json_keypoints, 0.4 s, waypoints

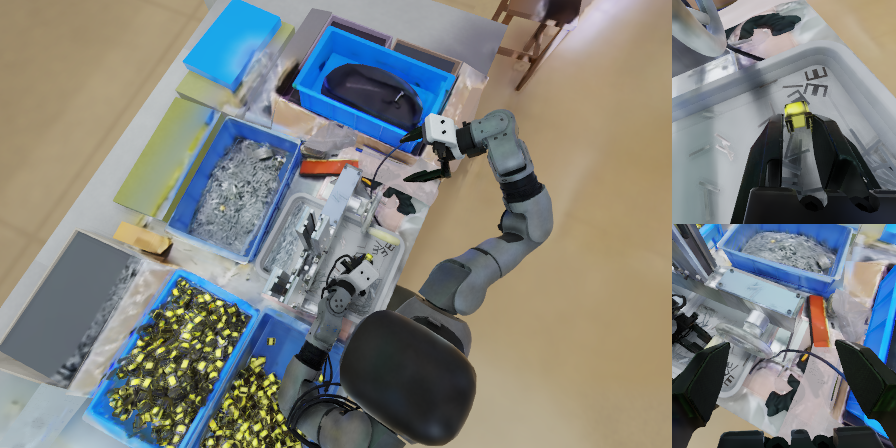R 173 -341 263, 68 43 -59, 52 -85 -3, 82. L 142 -157 40, -10 -86 -50, -94 24 -22, 20. Camera 146 -6 853, 13 -23 -96, -86 -50 0
{"right": {"points": [90.6, -392.9, 333.5, 146.2, -297.5, 264.2, 199.0, -384.5, 261.6]}, "left": {"points": [154.1, -54.4, 100.2, 122.9, -152.5, 35.3, 160.5, -162.1, 44.1]}}

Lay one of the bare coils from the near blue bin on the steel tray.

{"left": {"points": [149.4, -70.3, 94.0, 123.0, -169.1, 29.1, 154.5, -176.9, 36.7]}}
